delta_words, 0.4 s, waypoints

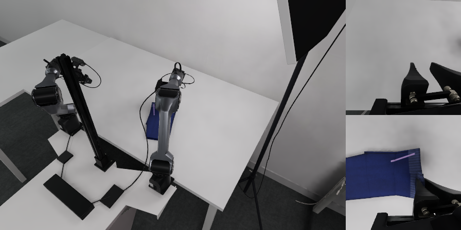R -23 935 994, -26 96 15, 21 -10 97, 12. L -469 842 1065, 35 77 53, 84 -1 -55, 41. Camera 1002, 1 73 69, 100 -1 0

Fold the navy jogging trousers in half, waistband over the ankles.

R right 3 down 22 away 8 tipnear 2 close 12 L right 0 open 1
